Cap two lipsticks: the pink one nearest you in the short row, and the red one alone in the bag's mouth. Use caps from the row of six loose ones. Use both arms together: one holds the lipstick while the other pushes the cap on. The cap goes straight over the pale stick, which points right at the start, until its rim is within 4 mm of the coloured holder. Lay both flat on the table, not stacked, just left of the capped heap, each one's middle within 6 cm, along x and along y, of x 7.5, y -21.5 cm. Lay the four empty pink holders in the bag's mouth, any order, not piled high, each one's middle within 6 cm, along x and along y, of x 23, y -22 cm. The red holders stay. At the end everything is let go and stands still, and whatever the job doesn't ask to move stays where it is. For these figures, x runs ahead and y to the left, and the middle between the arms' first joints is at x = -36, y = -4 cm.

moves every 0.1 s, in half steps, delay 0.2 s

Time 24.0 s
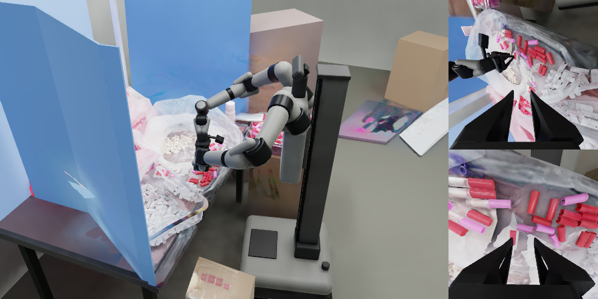C535 R474801672506600498489499401046e534715708 L472772618490565575489574434030e527697531

R555510413502484520500
R550522425502486518500
R531528453503490514500
R521528470501494508500
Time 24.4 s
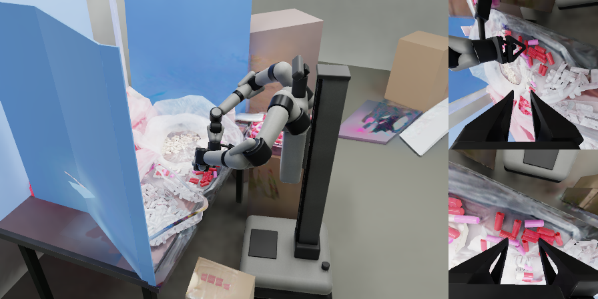C535 R485801652491600498503499400055e540715712 L472772618490565575489574434030e527697531

R505518490
R499504494
hold
hold
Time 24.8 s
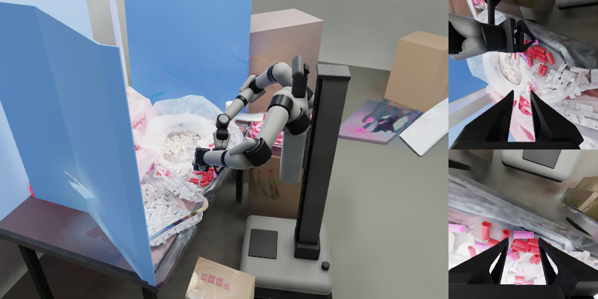C535 R489805647486599499507500400055e541718712 L472772618490565575489574434030e527697531

hold
hold
hold
hold
hold
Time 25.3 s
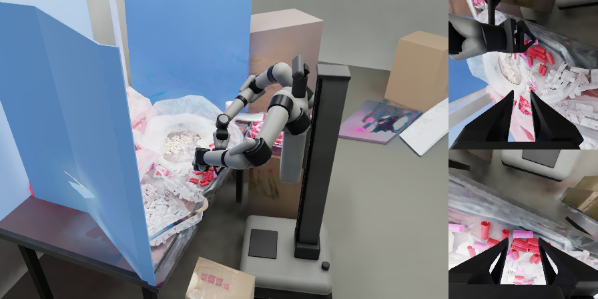C535 R489805647486599499507500400055e541718712 L472772618490565575489574434030e527697531

R500514500500500500494
R500528500500500500494
R502538500
R502540502
R502524500
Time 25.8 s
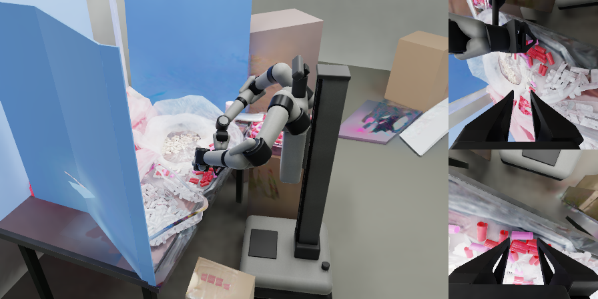C535 R488808646485599499507500400049e540720711 L472772618490565575489574434030e527697531

R502510500
R500502500500500500460
R500502500500500500460
R500502502500500500461
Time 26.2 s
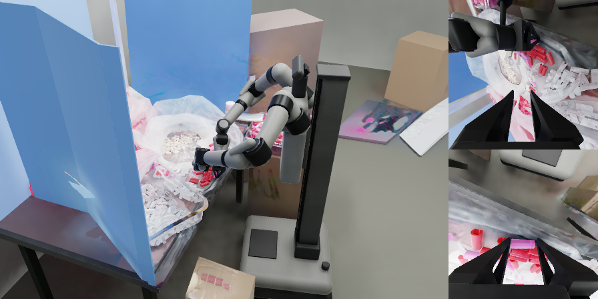C535 R489812647486599499507500400044e540722710 L472772618490565575489574434030e527697531

R500502502500500500461
R502502502500500500461
R502478502
R500452502
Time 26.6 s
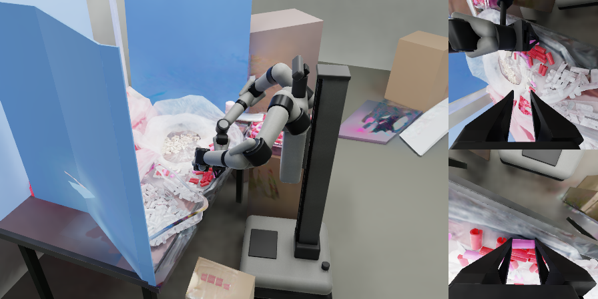C535 R488812646485599499507500400040e540722710 L472772618490565575489574434030e527697531

R498458502
R496480504
R502498504
R504498502
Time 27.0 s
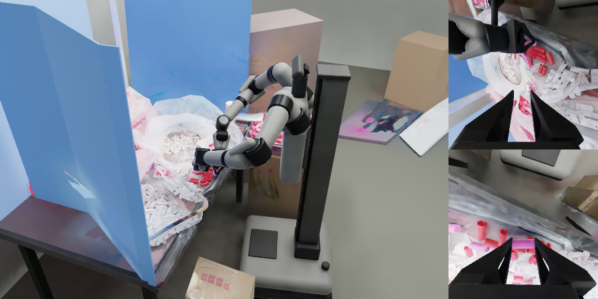C535 R488806646485599499508500400040e540719711 L472772618490565575489574434030e527697531

hold
hold
hold
hold
hold
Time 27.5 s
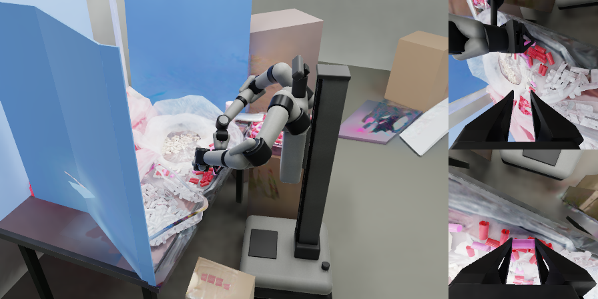C535 R488806647485599499507501400040e540719711 L472772618490565575489574434030e527697531

hold
R493492507500508500490
R487486513500516500490
R471480529500530500490
R455474542500540500490
R442476558500550502490
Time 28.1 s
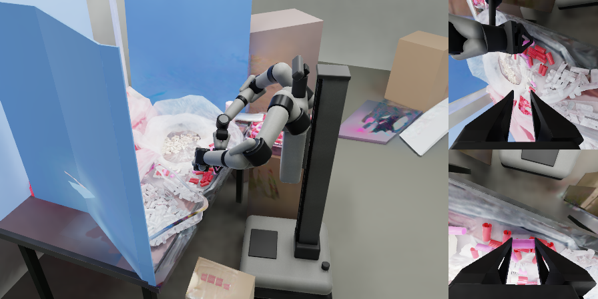C535 R488805648487599500499500400040e541718712 L472772618490565575489574434030e527697531

R437484566500554502490
R436496576502558500490
R438500574502558498490
R438502570500558498490
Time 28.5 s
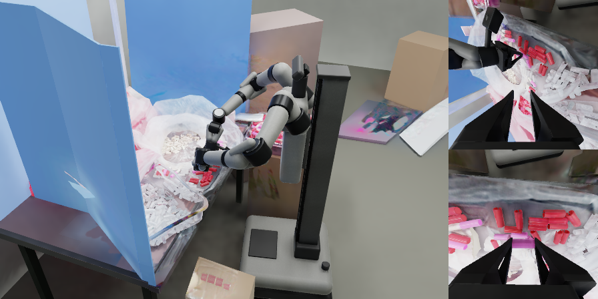C535 R477800658487599504465499406040e542716714 L472772618490565575489574434030e527697531

R439504566500558498490
R440506560498556498490
R440510558498556500490
R440514558498556500490
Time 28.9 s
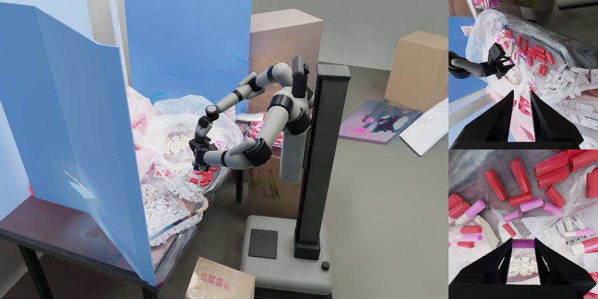C535 R466800672490599509433500426040e541717713 L472772618490565575489574434030e527697531

R442518556498556498490
R447524551498554498490
R451530543498550498490
R467538525498538498490
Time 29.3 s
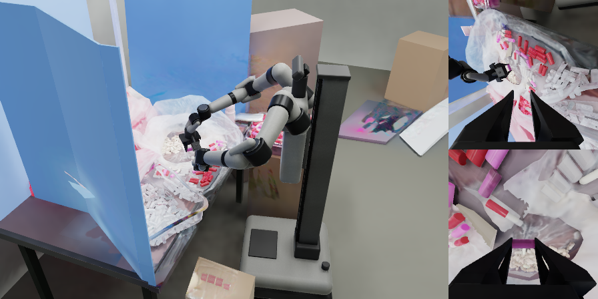C535 R453801686494599512409500459040e536721709 L472772618490565575489574434030e527697531

R479540512500526500490
R488538499500512500490
R494538497
R496522498500500502514
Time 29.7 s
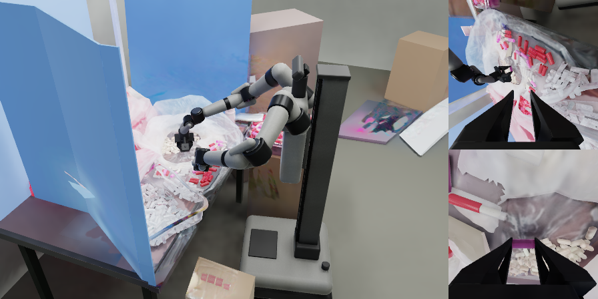C535 R446808693500599512401501487040e530726701 L472772618490565575489574434030e527697531

R498510498500498502513
R496502500500498502511
hold
hold
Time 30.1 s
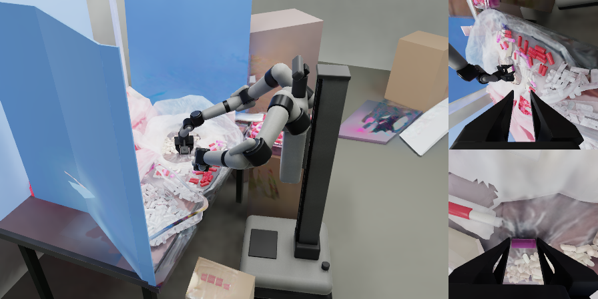C535 R445812692499599512401501489050e529728698 L472772618490565575489574434030e527697531

hold
hold
hold
hold
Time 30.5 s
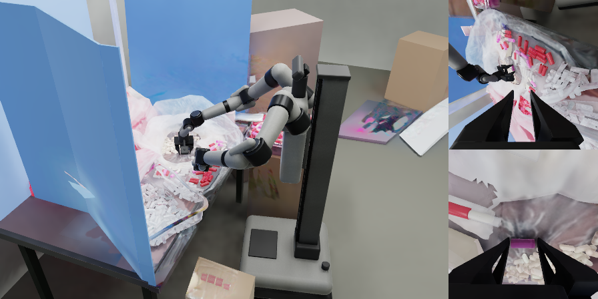C535 R445812692499599512401500488051e529728698 L472772618490565575489574434030e527697531

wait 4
R500486500
R500470498
R511450493500508500500
R521440488500516500500
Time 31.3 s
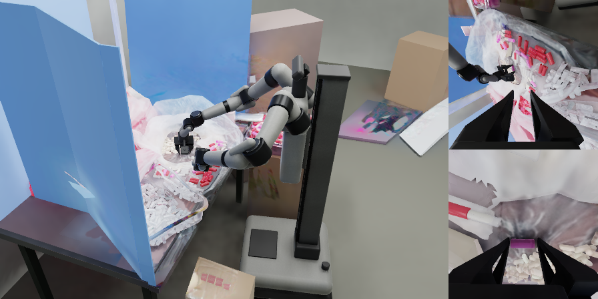C535 R445811692499599512401500488051e530728699 L472772618490565575489574434030e527697531

R547450473500524500477
R568468461502530498477
R590488443500534496489
R601500436498538496500
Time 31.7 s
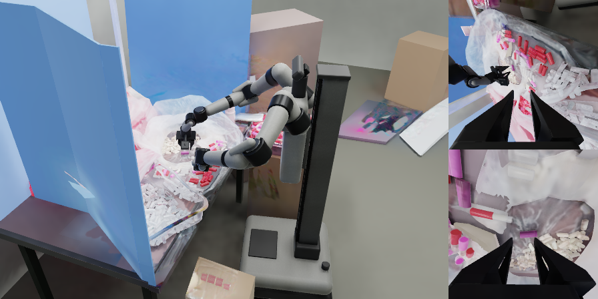C535 R449801689498599512400498499039e533724704 L472772618490565575489574434030e527697531

R595514441498536496500
R584524450498532496500
R554526467498522498500
R531528473498514500500e499514490
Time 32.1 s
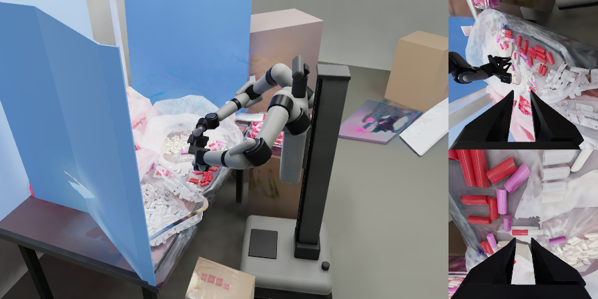C535 R468801676503599512404500527027e537726707 L472772618490565575489574434030e527697531

R514516485500508500500e497504494
R509504493
R504498502
R504498502
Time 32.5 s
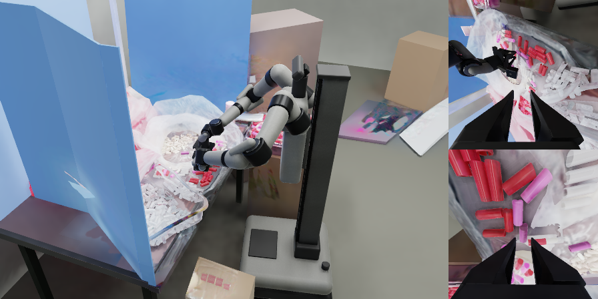C535 R474806671504599511406500535027e538729706 L472772618490565575489574434030e527697531

R504498502
R504498502
hold
hold
hold
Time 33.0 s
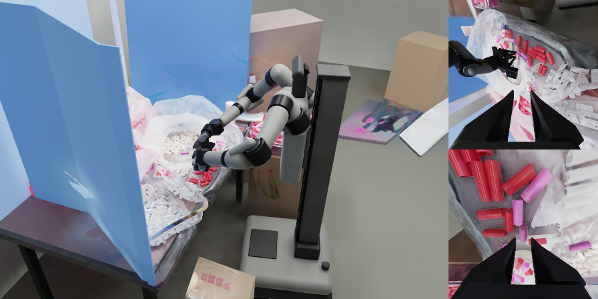C535 R474806671505599511406500535027e538729706 L472772618490565575489574434030e527697531

hold
R500512500
R498526500
R500536500
R498538496
R496524496
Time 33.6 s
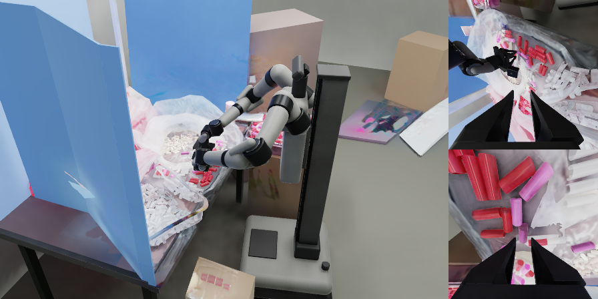C535 R474807672505599512407501536027e538729705 L472772618490565575489574434030e527697531

R496510498
R496504498500498502472
R494502497500498502472
R496502498500498502486
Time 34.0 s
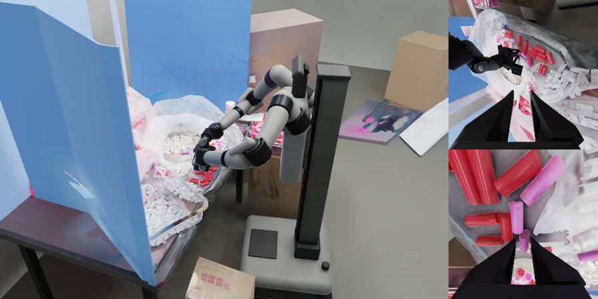C535 R475812672506599511407501536021e538732704 L472772618490565575489574434030e527697531

R496502498500498502486
R496502498500498502486
R498478498
R500452498
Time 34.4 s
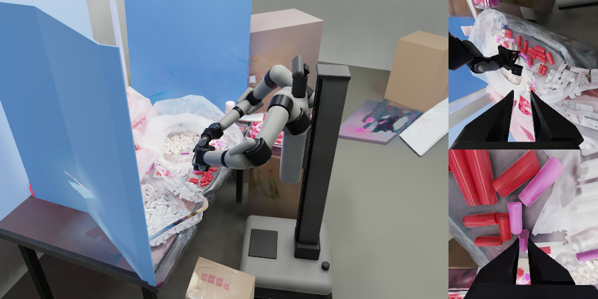C535 R474812672505599511407501536014e538732704 L472772618490565575489574434030e527697531

R498458500
R497480506
R508500503
R510504503
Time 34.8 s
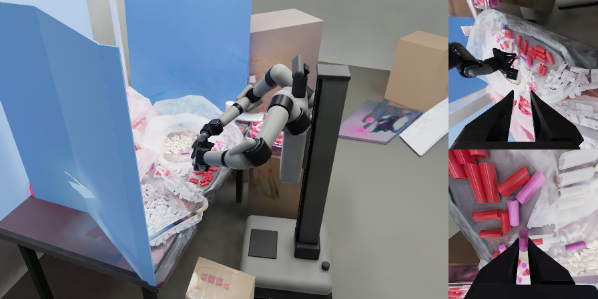C535 R472806671503599512406498535014e537729705 L472772618490565575489574434030e527697531

R508502501
R508502499
R508502499
R504500500
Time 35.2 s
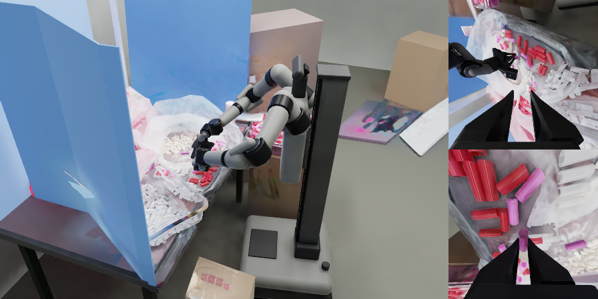C535 R472806672503599512406499535014e537729705 L472772618490565575489574434030e527697531

hold
hold
hold
hold
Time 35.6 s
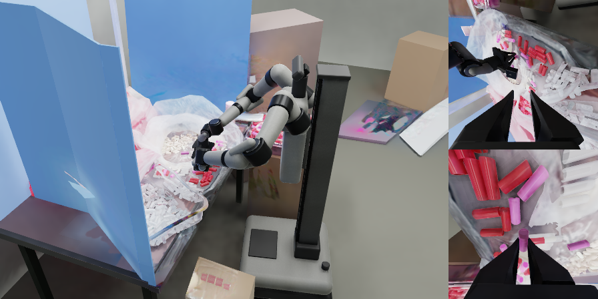C535 R473806672504599512407499536014e537728705 L472772618490565575489574434030e527697531

R490488501500498500490
R482478502500494502490
R449472511501490506490
R424470516503486508490
R397476524503484512490
R382482518503480514490
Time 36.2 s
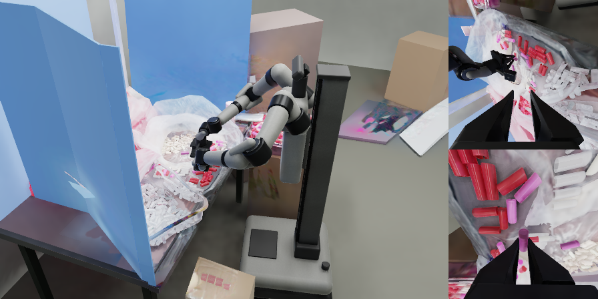C535 R469803673503599512405499531014e536727705 L472772618490565575489574434030e527697531

R377494520505480515490
R378502518503480514490
R386512510503480512490
R397520507503482512490
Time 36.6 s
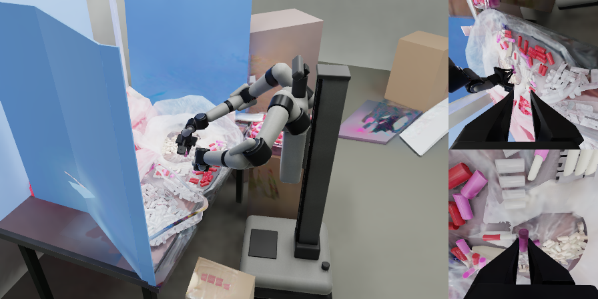C535 R446802678494599513402491518014e529726698 L472772618490565575489574434030e527697531

R432530495501484508490
R461538490499488506490
R481536488500494504490
R493534489
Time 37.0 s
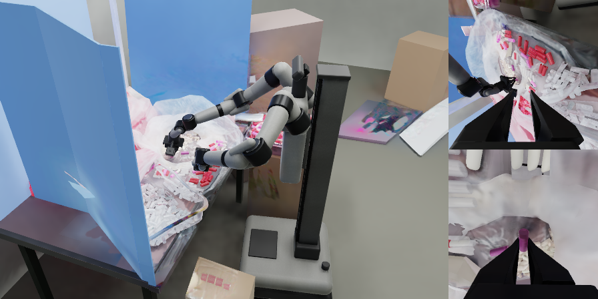C535 R429807682485598513402484508014e521727685 L472772618490565575489574434030e527697531

R501524488500496500514
R501510492500496500512
R498502498500498500510
hold
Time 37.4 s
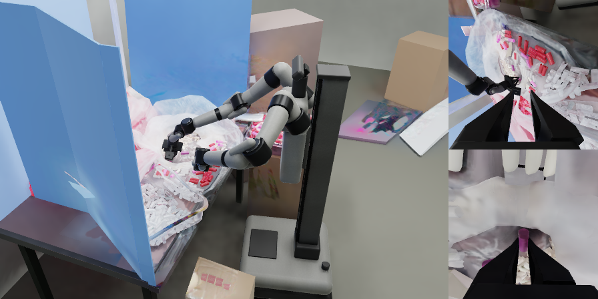C535 R428812681484598513402483507020e518727679 L472772618490565575489574434030e527697531

hold
hold
hold
hold
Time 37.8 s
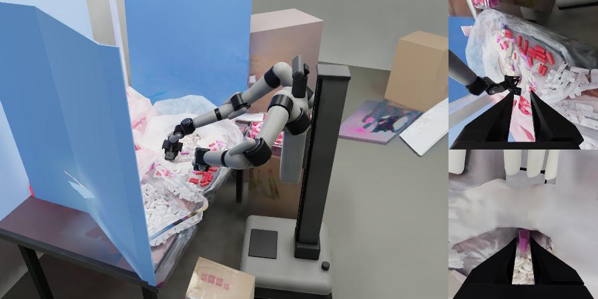C535 R428812680484598513402484506025e518727678 L472772618490565575489574434030e527697531

hold
hold
R500486500
R500472500
R510452497500504498500
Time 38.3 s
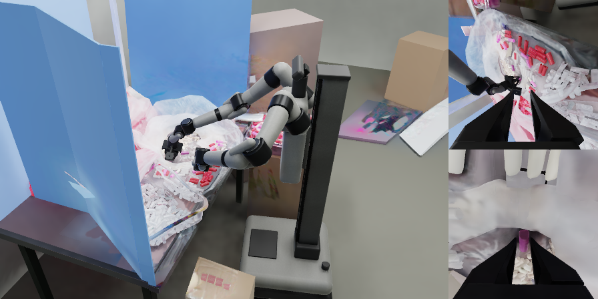C535 R428812680484598513402483506025e518727679 L472772618490565575489574434030e527697531

R520440500500510498500
R554454487499514494500
R583470478499518490500
R604488466497520488500
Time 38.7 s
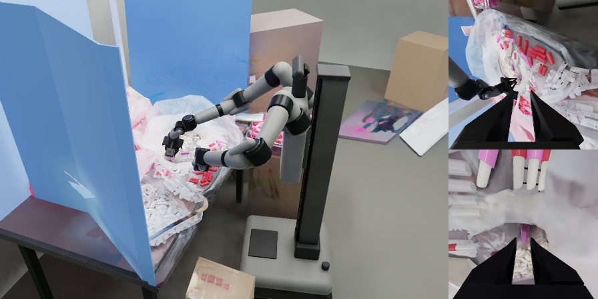C535 R431803677485598513402484509025e521726686 L472772618490565575489574434030e527697531

R610496465497522488500
R612508463497520486500
R615514460497520486500
R600520464497518488500
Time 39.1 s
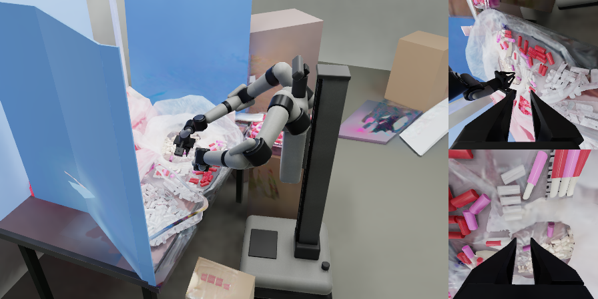C535 R449799669493599513403490522025e527725696 L472772618490565575489574434030e527697531

R586524467497516488500
R560528480497514490500
R542528484497508492500
R525518493498504496500
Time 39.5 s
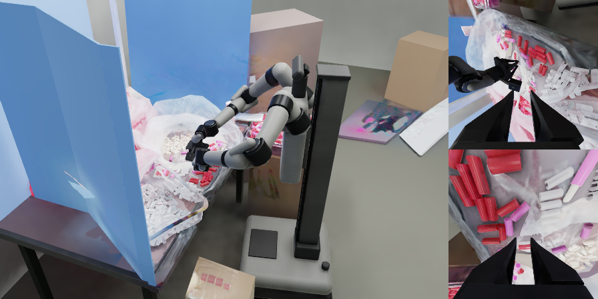C535 R466802662501599513406497534025e531727698 L472772618490565575489574434030e527697531

R513508493
R507502495
R506502497
R507502495
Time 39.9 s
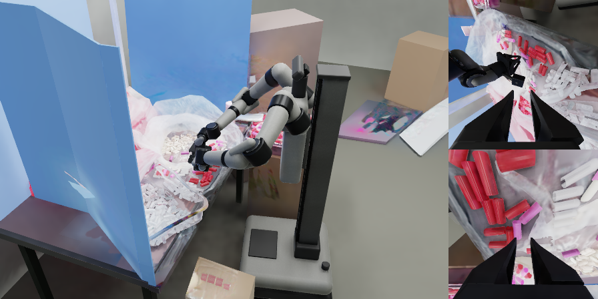C535 R470805662504599512407499536025e531729698 L472772618490565575489574434030e527697531

R506502497
R507502495
R506502497
R504502498
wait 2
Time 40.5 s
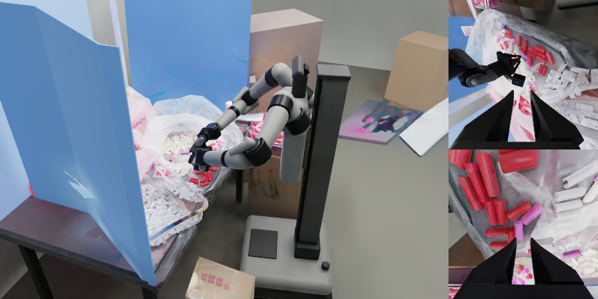C535 R470805661504599512407499536025e532729698 L472772618490565575489574434030e527697531

hold
R502504500
R502508498
R504512498500498498500
R502512498
R500508500
R498508502
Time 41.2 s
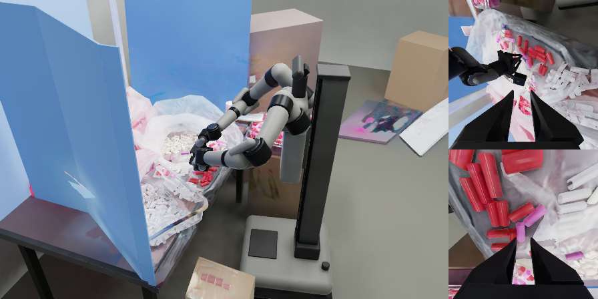C535 R471806660505599511407500536025e532730698 L472772618490565575489574434030e527697531

R498510502
R496514502
R496510502
R496508502
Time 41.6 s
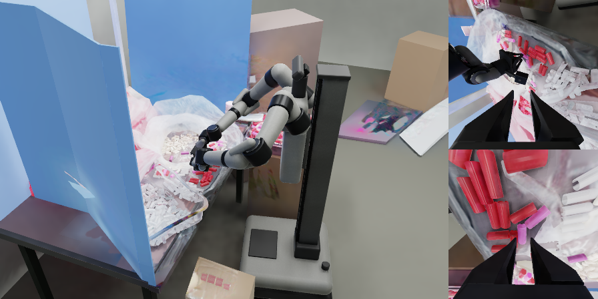C535 R472808660505599511407501536025e532731698 L472772618490565575489574434030e527697531

R492508503
R492512503
R496514504
R498516504
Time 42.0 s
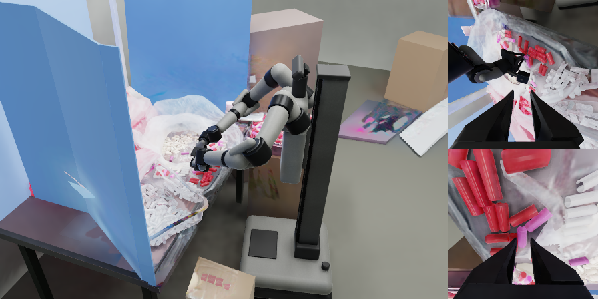C535 R472810660505599511407501536025e532732697 L472772618490565575489574434030e527697531

R498516504
R500514502
R496504502
R494498501
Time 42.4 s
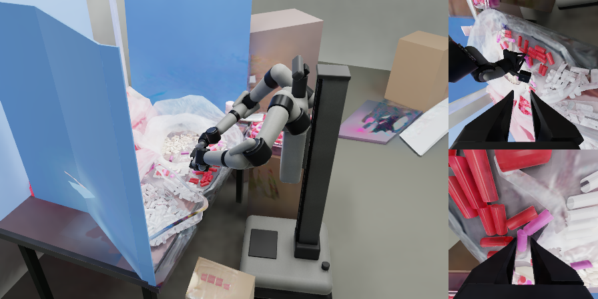C535 R472812660506599511407501536025e532733696 L472772618490565575489574434030e527697531

R494498501
R492498503
R492498503
R496500504
R496498502
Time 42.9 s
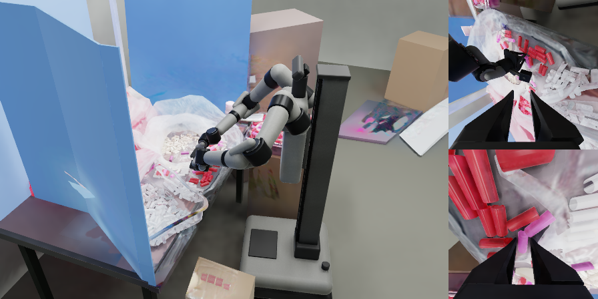C535 R472813660506599511407501536025e532733696 L472772618490565575489574434030e527697531

hold
R498500502500498500475
R500500500500498500475
R500500502500500500486
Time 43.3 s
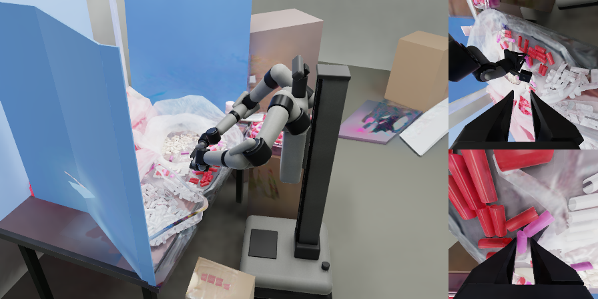C535 R471813660505599511406501535020e532733696 L472772618490565575489574434030e527697531

R502500502500500500486
R500500502500500500486
R500474500
R500450500
R498456502
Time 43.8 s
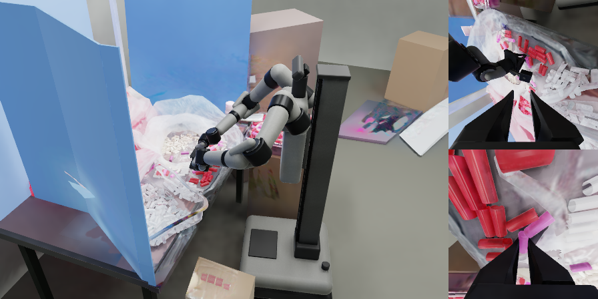C535 R471812660505599511406501535014e532733696 L472772618490565575489574434030e527697531

R500484500
R510504499
R512506499
R512506497
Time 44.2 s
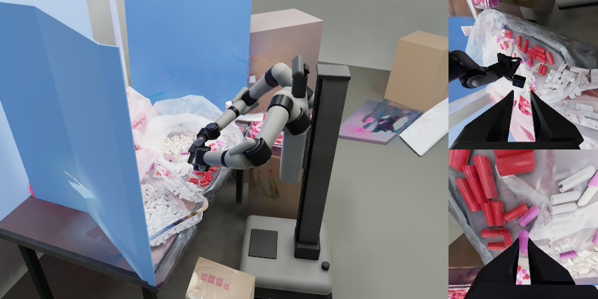C535 R469805661503599512406498534014e531729698 L472772618490565575489574434030e527697531

R512506499
R508504499
R504502500
hold
hold
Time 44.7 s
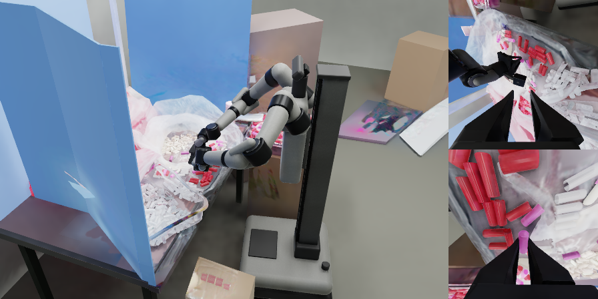C535 R470806661504599512406500535014e531729698 L472772618490565575489574434030e527697531

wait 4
R492486503500496500490
R483474508500494500490
R449466527500488502490
R419466540500482504490
R395478562504482504490
R389490563502478502490
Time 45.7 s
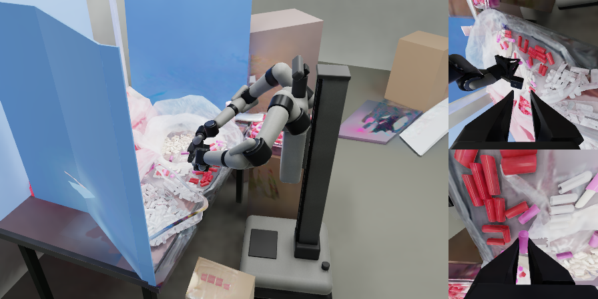C535 R466803663505599510404502528014e530726698 L472772618490565575489574434030e527697531

R392508553500476500490
R396518550502478502490e451488433
R429532527502484502490
R455538505500486502490
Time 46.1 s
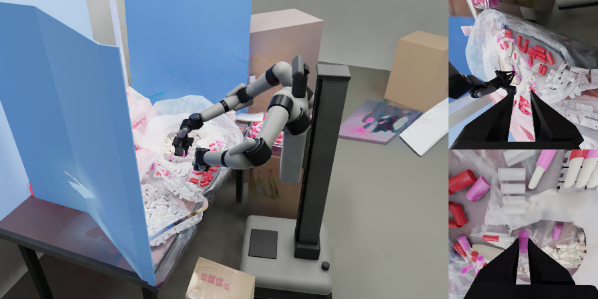C535 R445803677504599511401502513014e525724693 L472772618490565575489574434030e527697531

R475536489498490502490
R495538487
R501524492500498500514
R498508498500498502512
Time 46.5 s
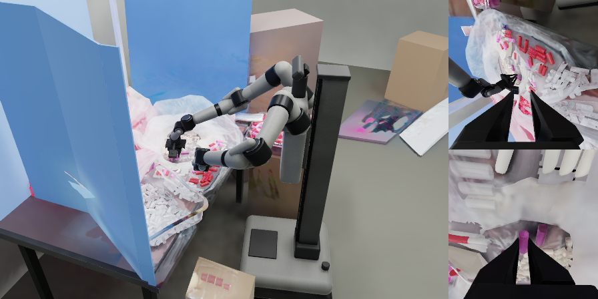C535 R436810680502599512400501507014e518723682 L472772618490565575489574434030e527697531

R494498499500498502510
R494498499
R496498500
hold
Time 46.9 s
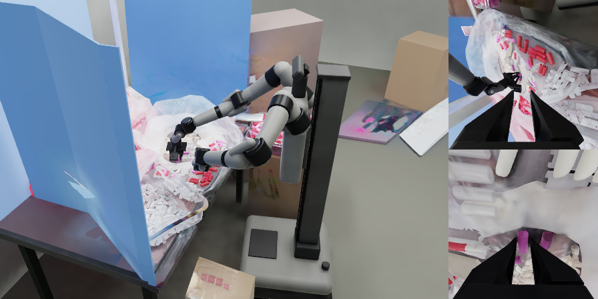C535 R437813679502599511400502506025e518725680 L472772618490565575489574434030e527697531

R496498500
R496498500
hold
hold
hold
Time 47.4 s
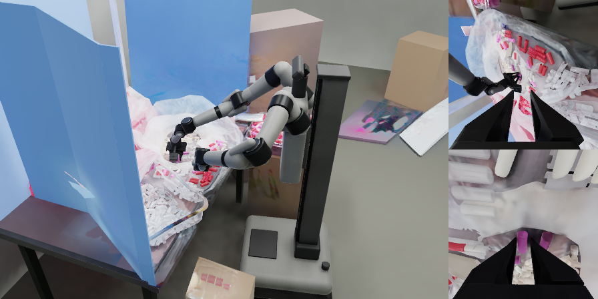C535 R437813679502599511400501506025e518724680 L472772618490565575489574434030e527697531

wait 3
R500484500
R500470500
R509450495500494500500
R519442490500488500500
R545456472500478500530
